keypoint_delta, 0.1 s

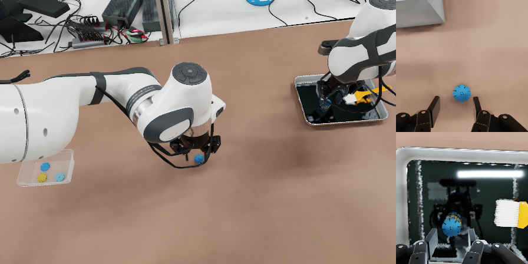R 400 759 574, 0 100 -1, 99 0 12, 49. L -38 767 386, -1 100 0, 100 1 3, 50. Camera 799, -4 85 52, 100 4 0

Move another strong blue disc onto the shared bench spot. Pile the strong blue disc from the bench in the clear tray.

R499507505494497503494501504 L503512506498499501507501501
